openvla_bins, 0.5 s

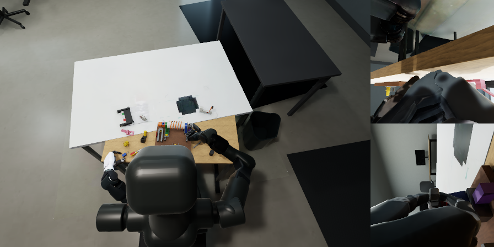R 29 7 1163, -42 -77 48, -1 53 85, 11, tips -22 112 161, -23 144 179, -27 98 112, -46 102 113, -63 103 107. L -391 202 1148, 64 -25 73, -66 -66 35, 32, tips 47 107 159, 50 163 163, 42 111 102, 62 113 95, 77 117 89. Camera 1125, 2 -47 -88

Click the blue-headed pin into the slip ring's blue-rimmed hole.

128 128 128 128 128 128 0 128 128 128 128 128 128 128 128 128 128 128 128 128 128 128 131 128 133 129 127 128 96 128 128 128 128 128 128 128 128 128 128 128 128 128 128 128
